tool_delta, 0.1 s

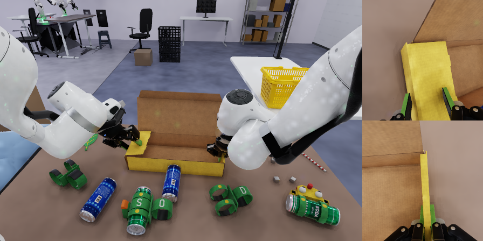R 169 559 600, 3 94 34, 100 -1 -8, 10. L -182 520 626, 48 82 30, 87 -48 -9, 58. Camera 595, 1 54 84, 100 -1 0

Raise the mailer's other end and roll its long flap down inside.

R498500503500499500490 L497497508515500505493
